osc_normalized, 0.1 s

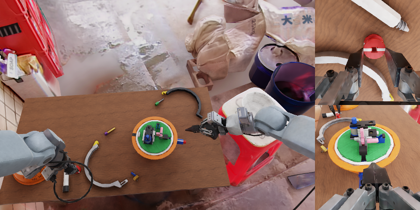R 426 -112 602, 16 86 -49, 98 -18 1, 0. L 340 357 481, 3 -5 -100, 77 64 0, 29. Camera 103 31 1381, 50 -4 -87, -8 -100 0

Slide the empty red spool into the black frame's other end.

[0.000, 0.000, 0.000, 0.000, 0.000, 0.000, 1.00, 0.007, -0.032, 0.093, 0.000, -0.015, 0.008, 1.00]
